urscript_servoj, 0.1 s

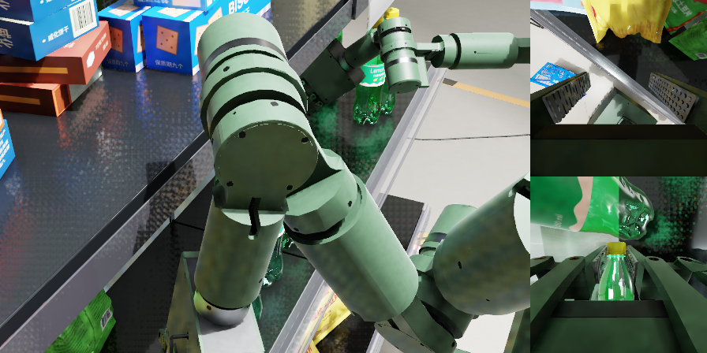R joints 115 -77 50 83 -15 -70 -41, 592 -456 44, 69 -25 -68, -70 1 -72, 29. L joints -112 -121 92 -140 49 139 -5, 335 422 170, 24 -1 -97, 60 -79 16, 85. Camera 131 705 685, 33 -77 -55, -92 -40 0
servoj([2.0118, -1.3404, 0.8722, 1.4475, -0.2616, -1.2134, -0.7181]) # right
rq_move(168) # right
servoj([-1.9566, -2.1133, 1.6134, -2.4368, 0.8598, 2.4272, -0.0840]) # left
rq_move(0) # left

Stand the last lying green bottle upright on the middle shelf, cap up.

servoj([1.9373, -1.3300, 0.8738, 1.4936, -0.3710, -1.1491, -0.6284]) # right
rq_move(185) # right
